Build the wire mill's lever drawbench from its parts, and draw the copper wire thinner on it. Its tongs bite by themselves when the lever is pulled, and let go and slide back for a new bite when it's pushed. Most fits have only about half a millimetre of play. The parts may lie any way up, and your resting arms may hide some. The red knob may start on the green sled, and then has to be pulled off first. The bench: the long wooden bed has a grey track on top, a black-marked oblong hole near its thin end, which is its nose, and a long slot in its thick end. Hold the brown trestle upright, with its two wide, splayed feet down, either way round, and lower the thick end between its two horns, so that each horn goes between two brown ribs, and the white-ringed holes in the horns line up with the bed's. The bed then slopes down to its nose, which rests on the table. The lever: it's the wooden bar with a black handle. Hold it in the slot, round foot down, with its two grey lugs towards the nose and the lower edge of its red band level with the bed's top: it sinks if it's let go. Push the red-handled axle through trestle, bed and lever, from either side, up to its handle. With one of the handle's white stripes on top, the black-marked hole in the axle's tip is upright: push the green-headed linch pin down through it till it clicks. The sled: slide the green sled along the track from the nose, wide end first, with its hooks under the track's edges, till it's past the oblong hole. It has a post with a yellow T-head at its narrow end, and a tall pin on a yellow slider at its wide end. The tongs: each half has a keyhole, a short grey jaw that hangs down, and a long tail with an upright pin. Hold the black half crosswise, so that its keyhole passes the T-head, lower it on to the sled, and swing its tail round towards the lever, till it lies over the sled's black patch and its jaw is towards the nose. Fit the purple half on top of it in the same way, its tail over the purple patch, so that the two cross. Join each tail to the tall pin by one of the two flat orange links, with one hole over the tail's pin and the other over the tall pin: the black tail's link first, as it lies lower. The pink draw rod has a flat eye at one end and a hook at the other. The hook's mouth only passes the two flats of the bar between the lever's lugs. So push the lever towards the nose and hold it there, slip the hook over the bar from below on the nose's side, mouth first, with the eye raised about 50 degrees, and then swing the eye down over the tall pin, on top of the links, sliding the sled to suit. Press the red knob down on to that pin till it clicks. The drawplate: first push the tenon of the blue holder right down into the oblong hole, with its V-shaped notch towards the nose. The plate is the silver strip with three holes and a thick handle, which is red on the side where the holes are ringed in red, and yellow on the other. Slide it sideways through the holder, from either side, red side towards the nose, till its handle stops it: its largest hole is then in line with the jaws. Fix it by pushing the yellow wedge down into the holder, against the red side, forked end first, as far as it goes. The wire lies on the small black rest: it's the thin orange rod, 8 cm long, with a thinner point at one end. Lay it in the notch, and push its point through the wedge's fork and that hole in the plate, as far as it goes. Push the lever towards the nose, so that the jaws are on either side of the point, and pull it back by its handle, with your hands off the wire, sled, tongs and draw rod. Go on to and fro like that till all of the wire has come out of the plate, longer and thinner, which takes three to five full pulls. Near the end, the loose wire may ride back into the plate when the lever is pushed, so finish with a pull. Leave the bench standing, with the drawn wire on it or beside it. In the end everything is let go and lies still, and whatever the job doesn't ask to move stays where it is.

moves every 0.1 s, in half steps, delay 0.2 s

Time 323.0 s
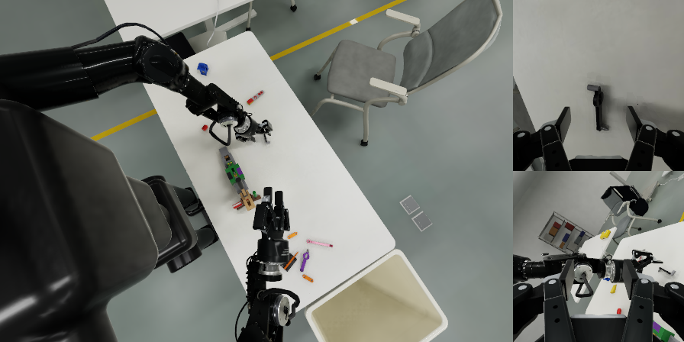C576 R512631273506504600553584493054e493588164 L508702336544590509588455518071e444595336

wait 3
L500500500502500500460
L500500500502500500460
L500500498500500502462
L500500500500500500481
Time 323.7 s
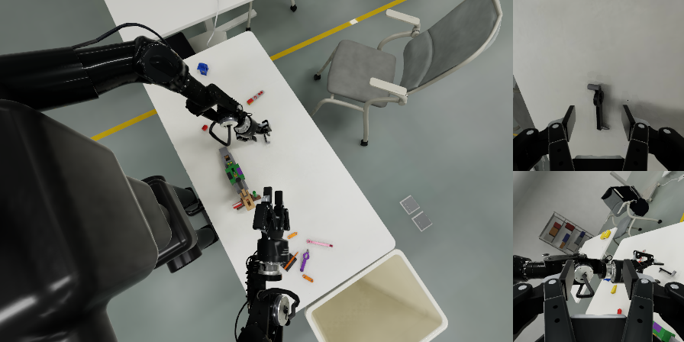C576 R512631273506504600553584493054e493588164 L508702336544589510587455518060e444595336

L502498502500500500492
hold
hold
hold
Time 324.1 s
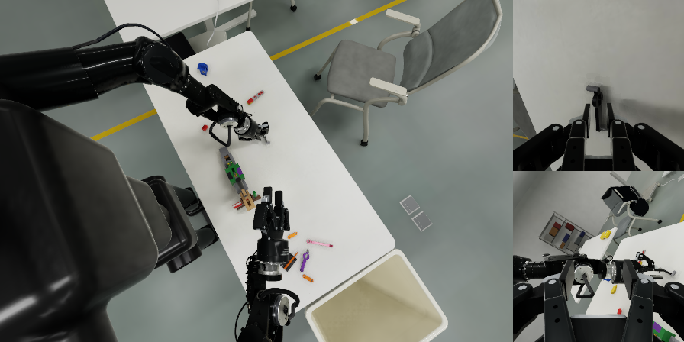C576 R512631273506504600553584493054e493588164 L508702336543590509588456518022e444595336

hold
L502506500
L502512498
L501516492
L501516494
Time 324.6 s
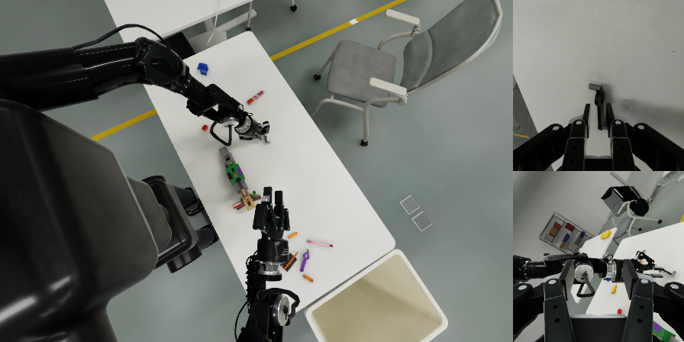C576 R512631273506504600553584493054e493588164 L509702336544589510588455518022e444595335

L503514495
L502514498
L504514497e489522496
L504514497e489526494
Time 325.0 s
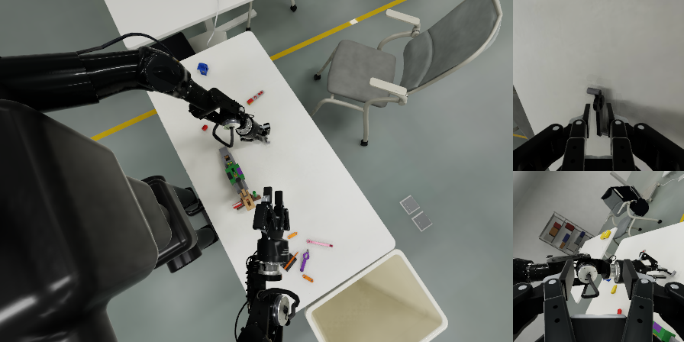C576 R512631273506504600553584493054e493588164 L510705336544589510588455519022e444598333

L500518500
L502518498
L504512499500500498500
L504508501
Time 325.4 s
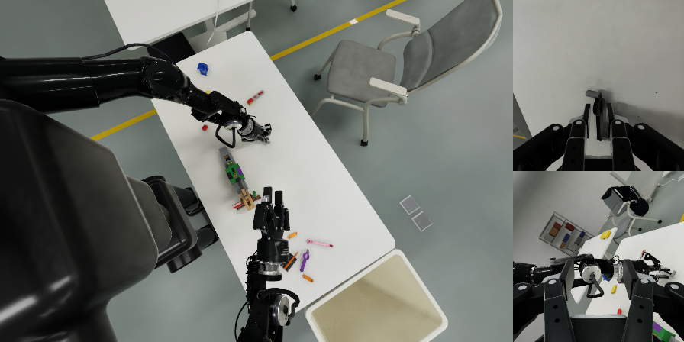C576 R512631273506504600553584493054e493588164 L511707336544589510588455518022e443602331

L500506502
L498504498
L497504496
hold
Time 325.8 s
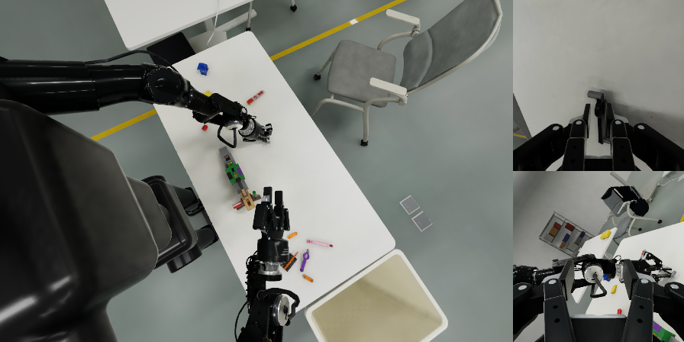C576 R512631273506504600553584493054e493588164 L512708337545589510587454519022e442605329

hold
L498502498
hold
hold
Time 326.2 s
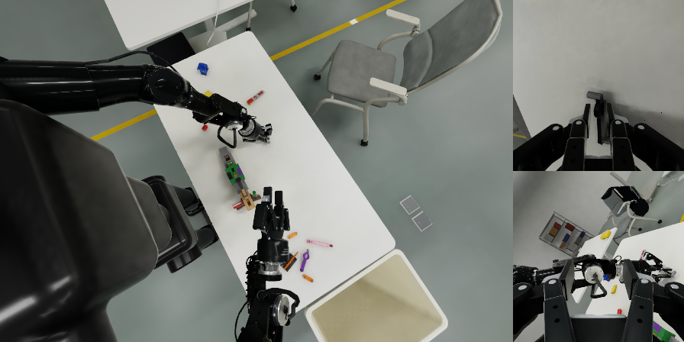C576 R512631273506504600553584493054e493588164 L512709337545589510587454519022e442605329

L498500498500500500478
L500500498500500500478
L500500502500500500489
L503498504500500500494
L500500500500500500494
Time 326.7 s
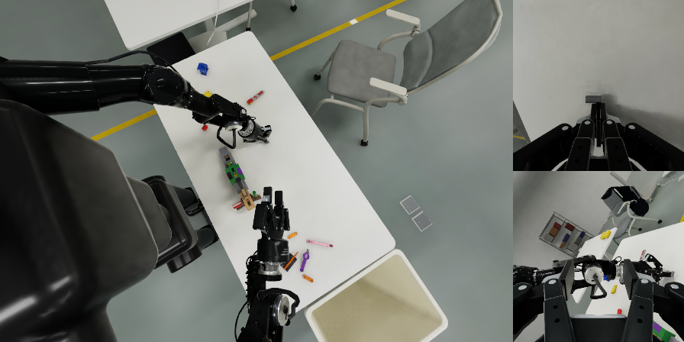C576 R512631273506504600553584493054e493588164 L511709336544589509587455518007e442605329

L500500500500500500494
hold
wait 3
R497496507497500496470 L500482500
R496492511493502491470 L500464500
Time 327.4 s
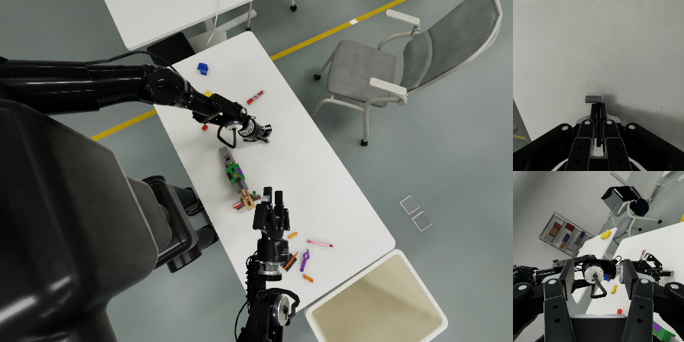C576 R512631273506504600553584493054e493588164 L511709337544589509587455518007e442605329

R491502524489504483481 L505440495502506502494
R487516534487506480500 L508428485505514503494
R484512529492504489500 L508448487504512501494
R482524531493502491500 L511450490504520501494
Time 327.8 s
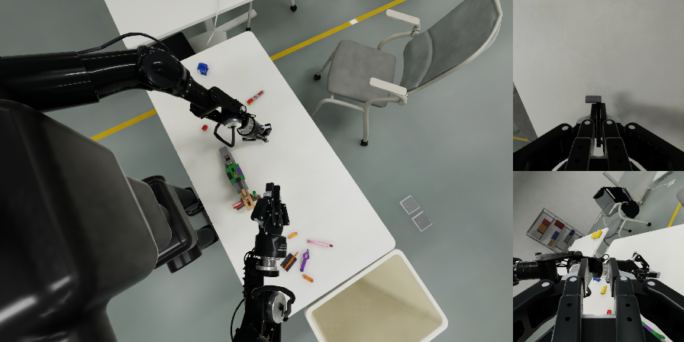C576 R511632276510510599560579486025e494588165 L510702334542590508589457515007e444597334

R486548539488502488500 L508446483503530506494e501454520
R487534532493500491500 L512454488502522502494e498468516
R491532532495500493500e498534525 L508460489502522500494
R493544535492502489500e495540531 L503460481502532500494
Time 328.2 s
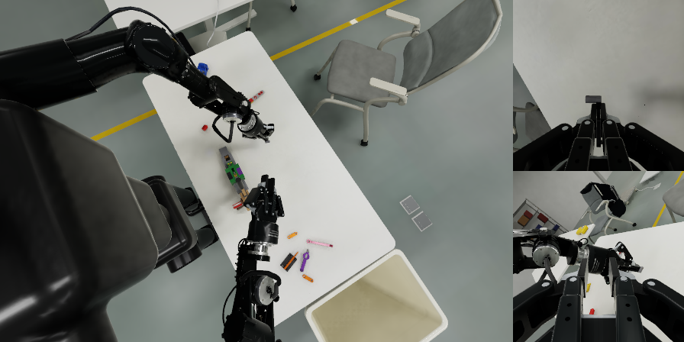C576 R508638283513516598566573479025e495592169 L512692331541591504591459500007e445587338

R490548538493502491500 L509452480501536496494
R489542536495502493500 L508456483503536493494
R495534531495502495500 L503462481503536491494
R496528527495500495500 L501464480502536490494e489476518
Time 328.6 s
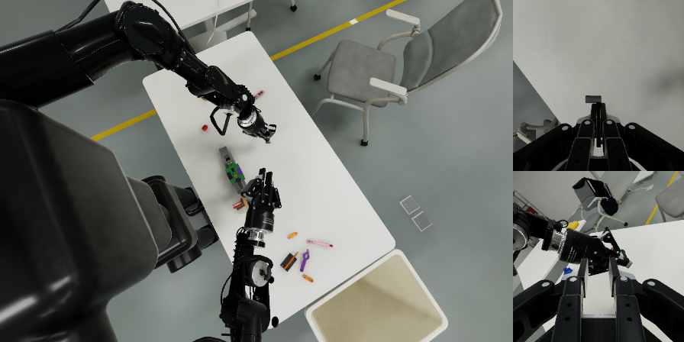C576 R507647289516520597570566474025e495599175 L512684326542591496588458478007e445580341

R497522523495500495500 L499466480502536490494e487480518
R497520519 L499468480502534488494
R498512512498498498500 L497472480504534487494
R499508508 L495474479506534487494
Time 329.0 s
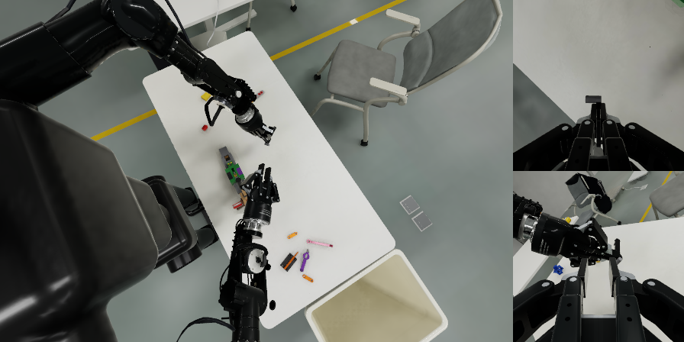C576 R507652294518523596572563471025e494603180 L512678322546588486576453455007e443575343

R499502504 L496474476508532485494
R496502503 L494474477508532483494
L494476477507532481494
L495478479509530480494
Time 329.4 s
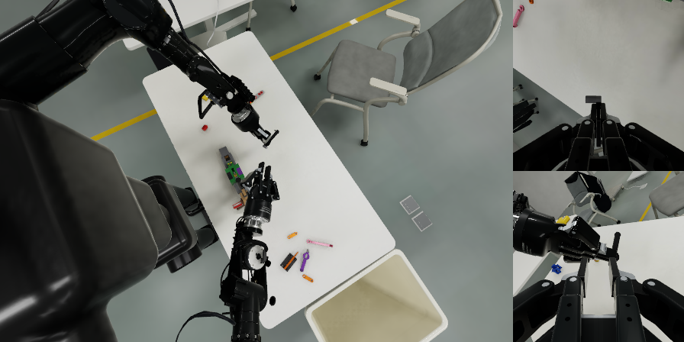C576 R507653295518523596572563471025e494603182 L510673317550584478557449436007e442571345

L492478477511530480494
L492480477513530480494
L493482479513528480494
L492482477513526480494
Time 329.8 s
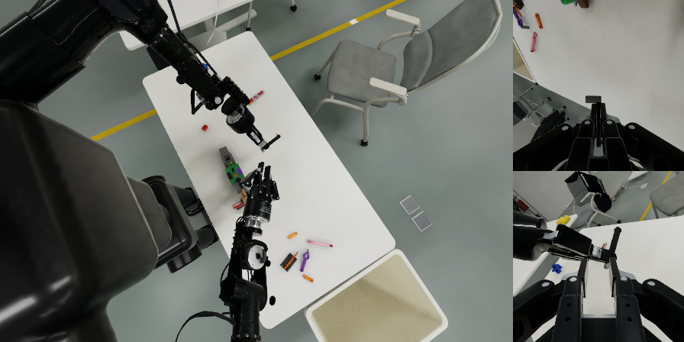C576 R507653295518523596573563471025e494603182 L508669312556578472533448421007e441568345

L490482477515526480494
L490484477517526477494
L492486477517524477494e502498498
L490488475517524477494e502500498
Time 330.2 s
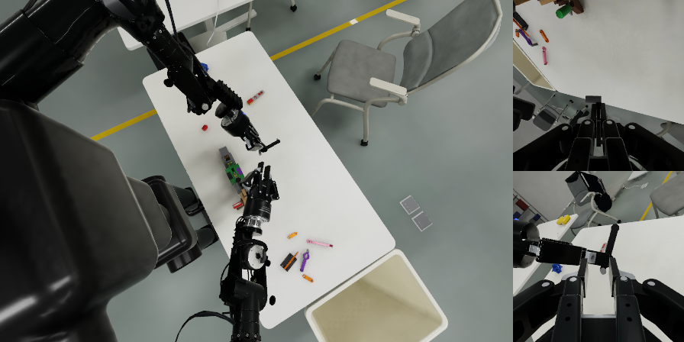C576 R507653295517523596573562471025e494603182 L506666309561573469512453413007e442566345

L491490479519522477494
L489494479521520479494
L490492477521520477494
L491492479519518477494e504512497
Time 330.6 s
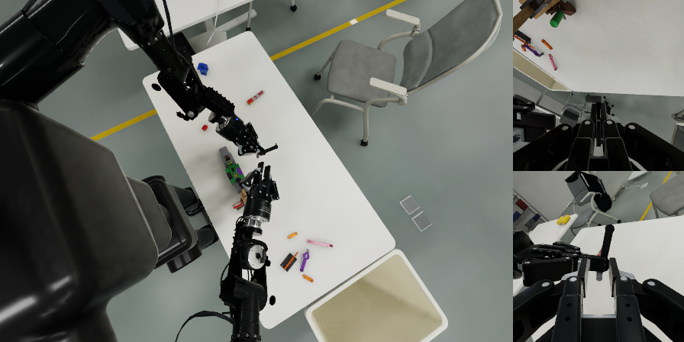C576 R507653295517524596573562471025e494603182 L504664305568566468487468406007e443565344

L494496485512510486494e492516511
L495498491510506488494
L493498491518510483494
L492500487514510486494
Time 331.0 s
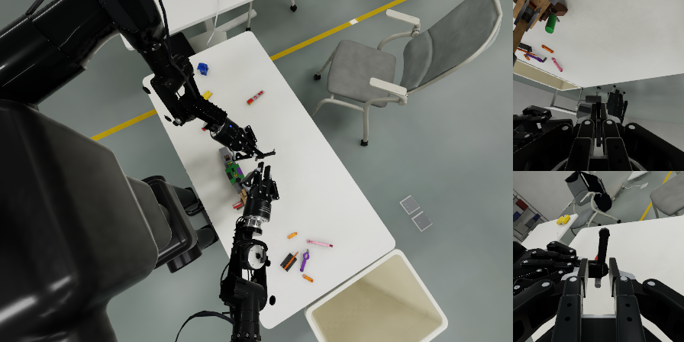C576 R507653295517524596573562471025e494603182 L503663302574560469474483405007e444567342

L492500485516510483494e493526509
L492498487521510479494
L491504493512504488494
L495504493e492514511
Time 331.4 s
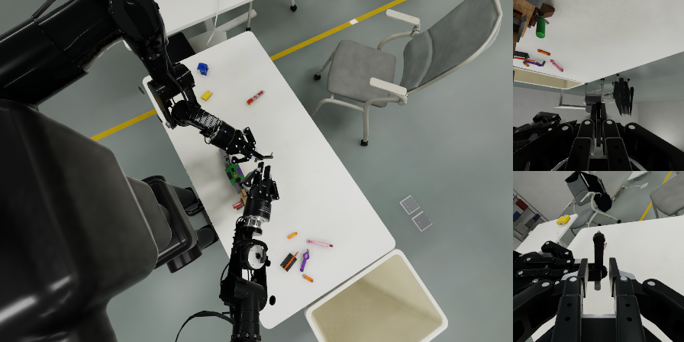C576 R507653295517524596573562471025e494603182 L503662300579553470465500406007e445570342

Le486508516
L499500504
hold
hold
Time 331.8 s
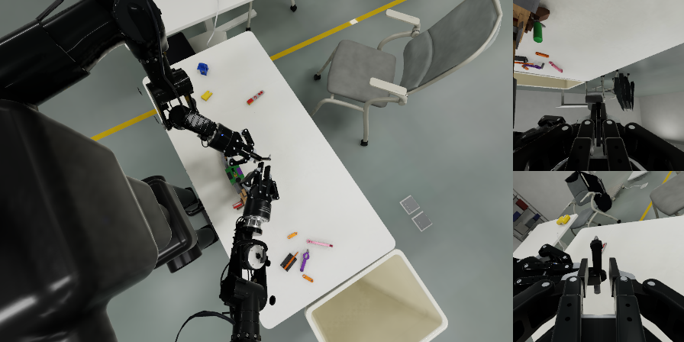C576 R507653295517524596573562471025e494604182 L502663300581552471464505407007e444573343

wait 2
R501500506502500498500
R502500512501498496500
R500500514
R500500514502496498500
R500502514504494497500
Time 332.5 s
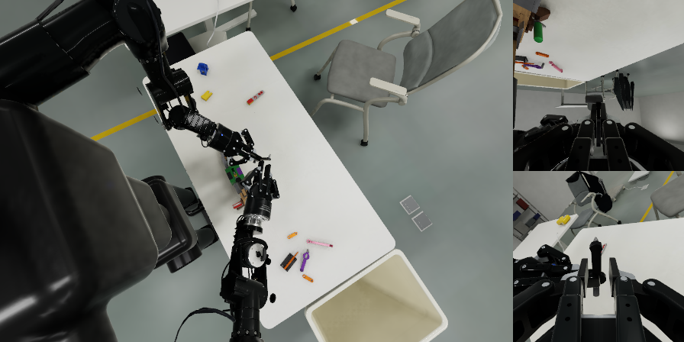C576 R507654296517523596574561472025e494604183 L502663299581552471464504407007e444573343

R502502512504496497500
R502502512
R502500514
R501498510
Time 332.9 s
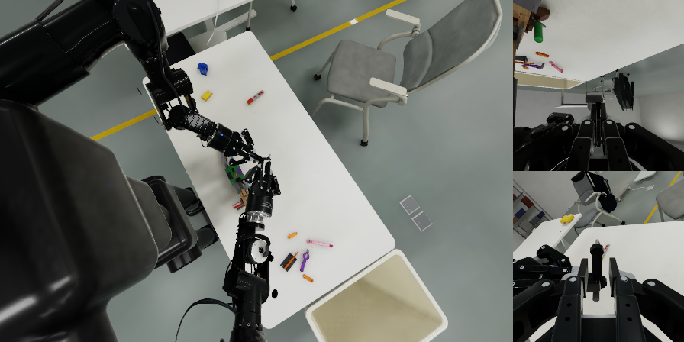C576 R507654299515521597576561475025e495605186 L502663299581552471464504407007e444573343

R503498510
R504500512
R503500510
R501500506
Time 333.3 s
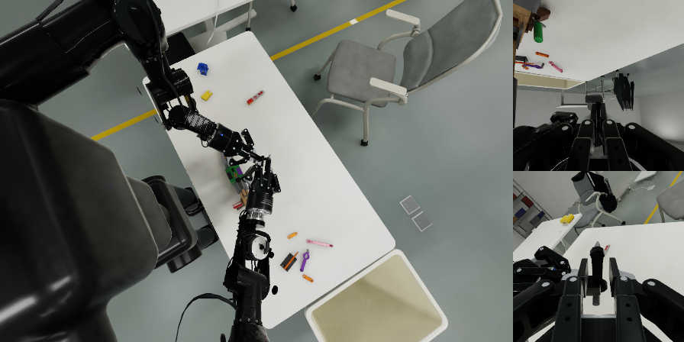C576 R507655301515521597576560475025e494606188 L502663299581552471464504407007e444573343

R503502506
R503500506
R503498504
hold
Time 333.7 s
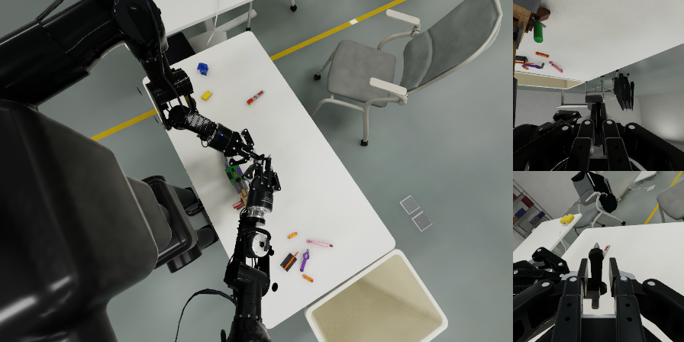C576 R508655302515521597576560475025e494606189 L502663299581552471464504407007e444573343

hold
R502498500500500500475
R500498500500500500475
R502498500500500500487
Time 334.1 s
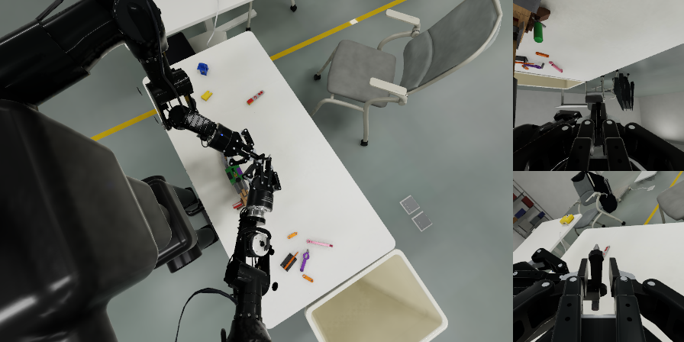C576 R508655302515521597576560476019e494606189 L502663299581552471464504407007e444573343

R502500500500500500489
R502500500500500500489
R502500498500500498489
hold
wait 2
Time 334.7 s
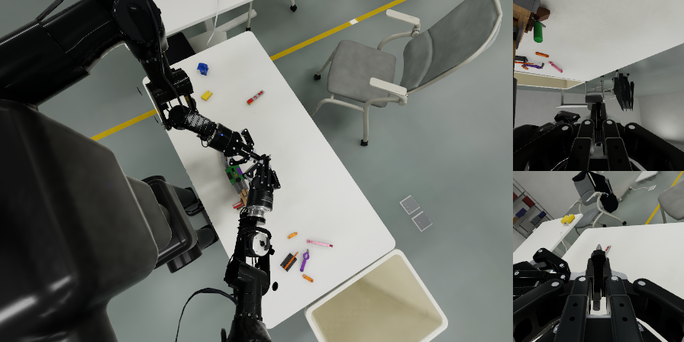C576 R507655303514521597576561476012e494606189 L502663300581552471464504407007e444573343

hold
L500500500500500500514
L500500500500500500510
L500500500500500500507
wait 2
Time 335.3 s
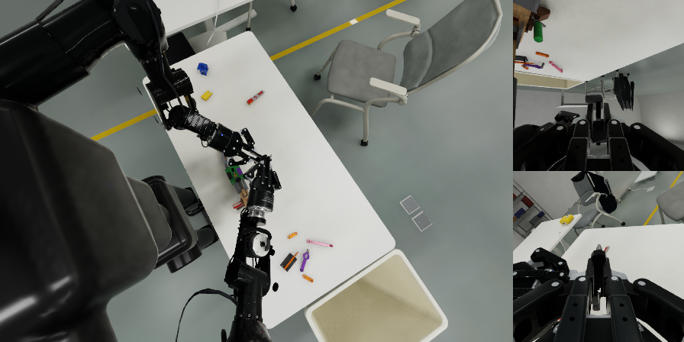C576 R508655302515521597576560475012e495606189 L502663299581552471464504407016e444573343

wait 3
L487492506
L472482512
R498498500501500496490 L470476515490498503500e456488545
R496496501500498490490 L474474512483496507500e442492555
R493494497501498482490 L477474520475490512500
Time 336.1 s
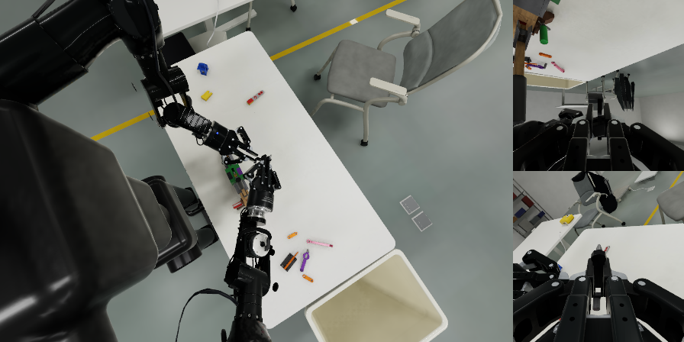C576 R508655302515520597577559476012e495606189 L498661300580552470463503407016e442571345

R491486495502496473490 L478472515470490515500
R489482492503496469490 L481464511468490515500e426488548
R488476490505498465490 L483462511468490517500e418492547
R484472488507498465490 L480466517468488519500
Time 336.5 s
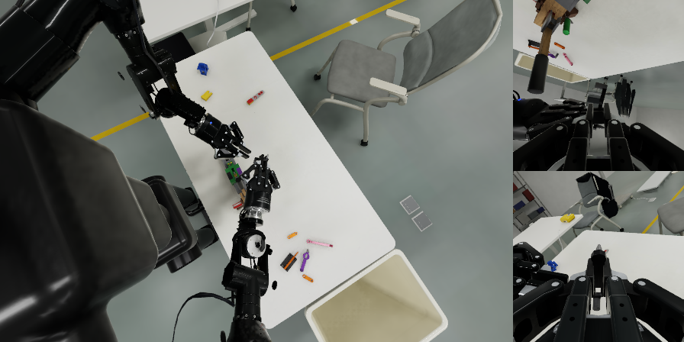C576 R506654302515518597584550478012e495606189 L493656301577553464467485407016e432568353

R480470487507496465490 L482464515470490519500
R480468485507498465490 L485460508470492519500
R477466483509498466490 L489456508470490517500e448480516
R475464482509498466490 L489456508470490519500e451482511
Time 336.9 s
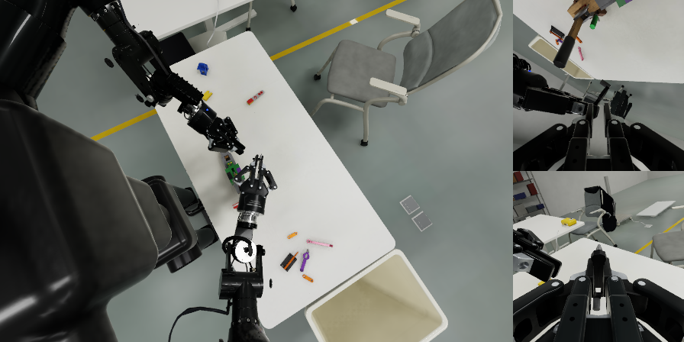C576 R502647300516509598596524482012e495605187 L488648302571554455478456413016e418565361

R475466482509498466490 L487458506471490521500
R473464482509498468490 L490456503473492520500
R473464480509500468490 L492456501473492520500
R473462480511500466490 L494456503473492522500
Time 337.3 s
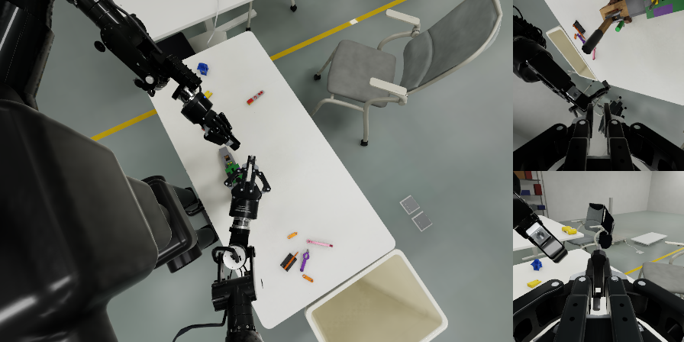C576 R496639297515498599599499485012e494604184 L485639302566554447492436424016e409561363

R475462482511498466490 L494458503473492522500
R475464482511498468490e471516466 L496458501475492522500
R475464482511498468490e464520463 L496462499475492522500
R477472479509498468490 L499464496477492524500
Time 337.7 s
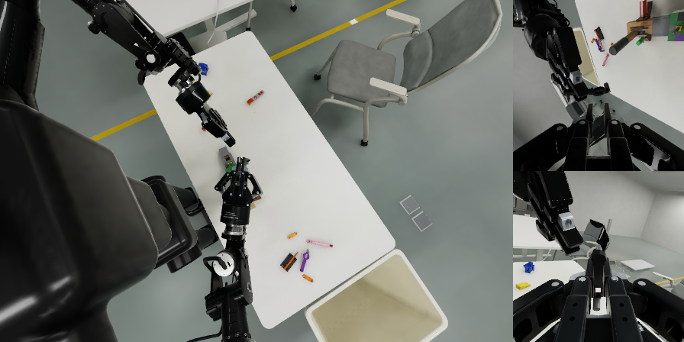C576 R490632294512488599597478486012e493605182 L483632301560554441506423437016e405557363

R477468481509496468490 L499466496478492526500
R481468485511496468490e476510477 L501468492478494526500
R482472487512496470490e470514478 L501470492478494526500
R486484486508498474490 L502476488478494526500
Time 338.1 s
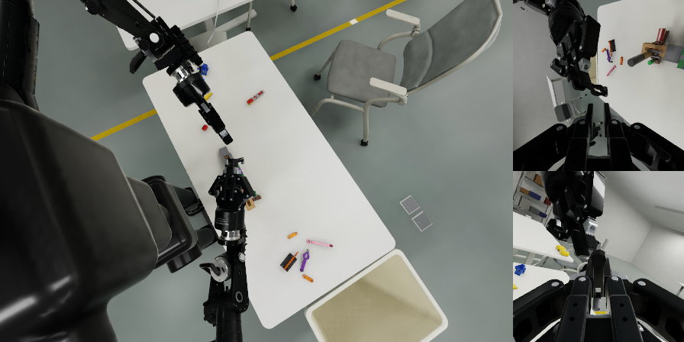C576 R484623290503477597587453486012e488607176 L482624300553553433528415455016e403554362

R486482490509496476490 L504480487480494525500
R491484491507496477490 L502486488483496523500
R495488493505496479490e476514489 L502490488485496520500e514502498
R497490494506496483490e468518489 L502494488487498520500
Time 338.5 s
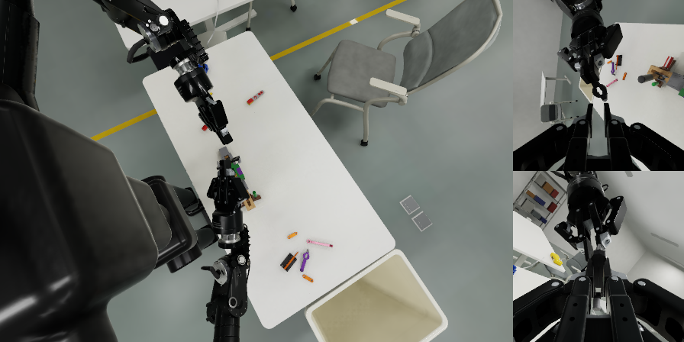C576 R480619288495471595577438485012e484609173 L482619298546551427546416471016e406553362

R495496495504496487490 L502496488489498518500
R495498497502496490490 L502498490490498516500
R500496498503498491490e484512498 L502498490492498513500
R500496498503500493490e477514497 L503500491494498511500
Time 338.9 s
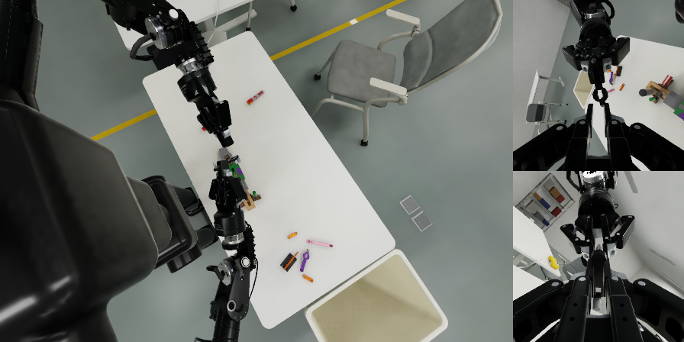C576 R478617287488469594570430486012e481611172 L483618295541550424558421480016e409552361

L501500494495500509500
L501500496497500505500
hold
hold
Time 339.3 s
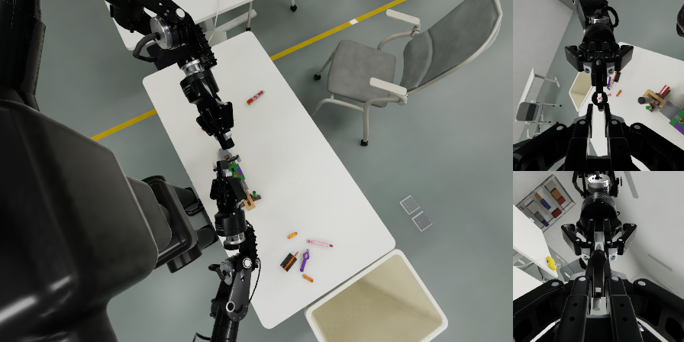C576 R478617287487468594567427485012e479612172 L483618294538549422564425484016e411552360

Re488508498
Re488508500
hold
hold
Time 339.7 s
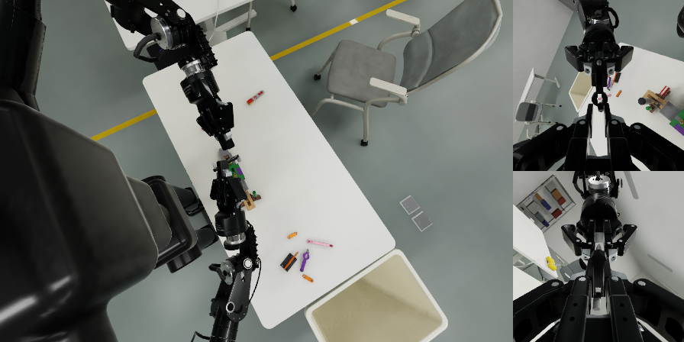C576 R478617287486468594567427485012e478613172 L483618294538549422565425485016e412552360

hold
hold
L501502494500500502520
L502504488500502502520
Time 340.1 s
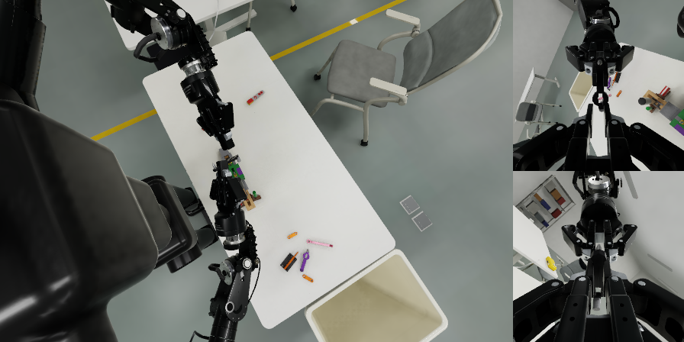C576 R478617287486468594567427485012e478613172 L483618294538549422565425485016e412552360

L502504488500502502514
L502504488
L502506488502500502500
L502506488
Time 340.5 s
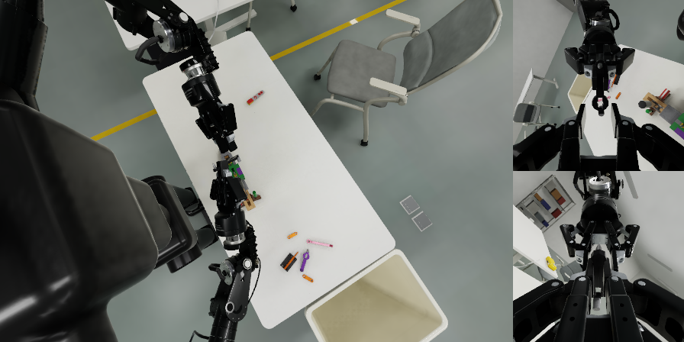C576 R478617287486468594567427485012e477613172 L484619292537549421566426485035e413552360

L502506490
L506506489
L506508487
L506508487
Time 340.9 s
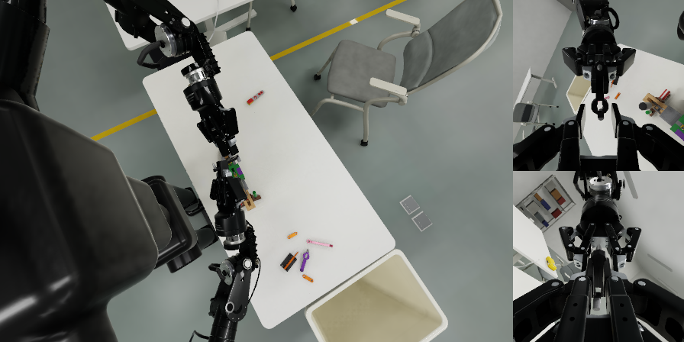C576 R478617287486468594567427485012e477613172 L484620290537550422566427484035e415553359

L505506491
L503504493
L504502497
hold
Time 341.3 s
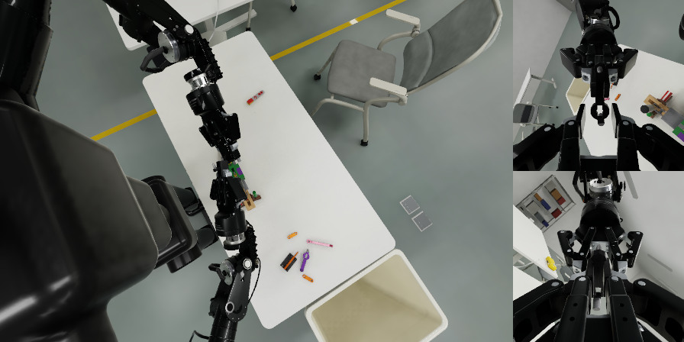C576 R478617287486468594567427485012e477613172 L485621288537550422566427484035e417553359

hold
hold
L500500500500500500476
L500500500500500500476
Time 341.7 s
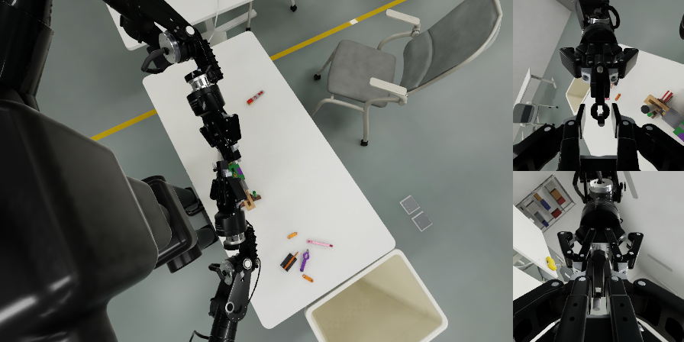C576 R478617287486468594567427485012e477613172 L485621287537550422566427484035e418553359

L500500500500500500484
L502498500500500500489
L502500500500500500489
L500500500500500500489
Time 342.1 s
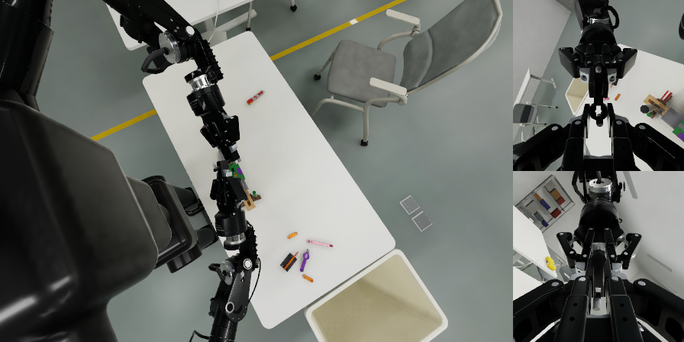C576 R478617287487468594567427485012e477613172 L485622287536550422566427484024e418554359

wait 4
R498500500500498498514
R498500500500498498510
R500500500500500500508
R506498499
R504498499
hold
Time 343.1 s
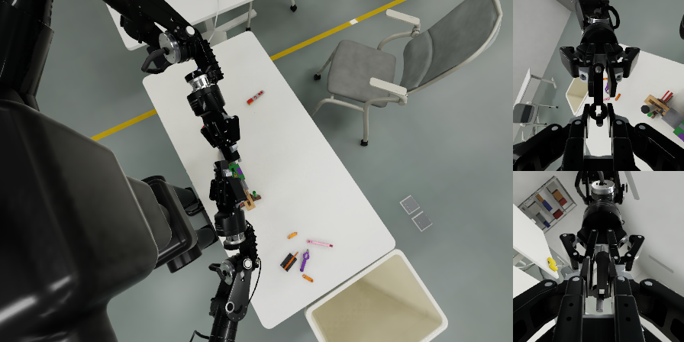C576 R478617287486468594567427486021e477613171 L486621287537550422566427484024e418554359

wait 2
R504504483
R505510465
R511522450494504501500
R516530445488510504500
R522536442483518507500e459480445 L500504500506500499490
R528544443479524509500e452480447 L498510502512502498490
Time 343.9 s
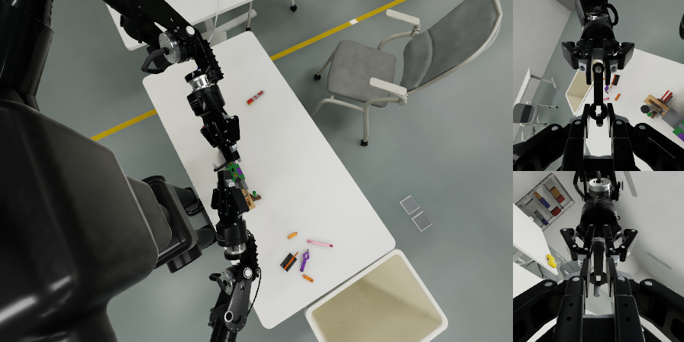C576 R480619280489469594567428485021e476611167 L486621287536550422566427484024e418553359

R518534459485516508500 L498508502508504499490
R519536463485514508500 L497516505512504500490
R530540459483520509500 L495528509518506501490
R524540460485518506500e466490475 L495524507516506500490
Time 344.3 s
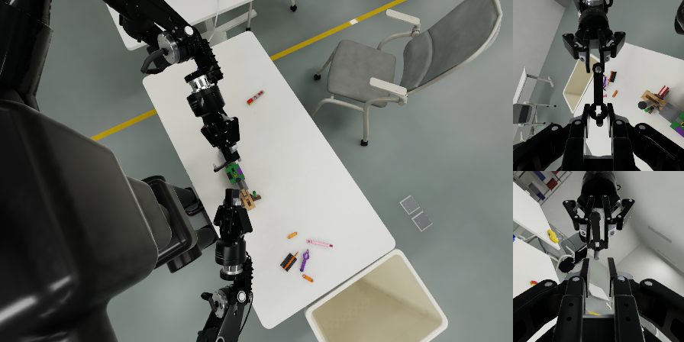C576 R485626271503480598569430484021e469607158 L485623288536555425566428479024e418552358

R525540462487516506500e463494479 L493534509518508499490
R530546459485520510500 L490546514524508500490
R529544463485518508500 L490544512520508501490
R529544465485518506500 L488548512520510501490
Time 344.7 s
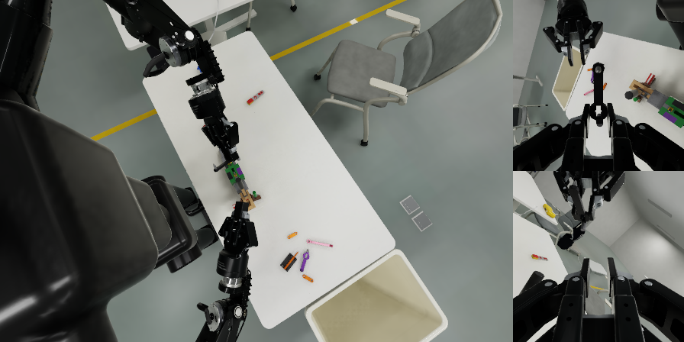C576 R491634263517490598570431481021e464604154 L484630290533565431564431466024e420552357

R537550462483522509500e472496490 L487562518524510500490
R529544465485518508500e473500492 L488556516520508501490
R524538470487516508500 L486556514519508503490
R526538474487518508500 L487566518521510503490
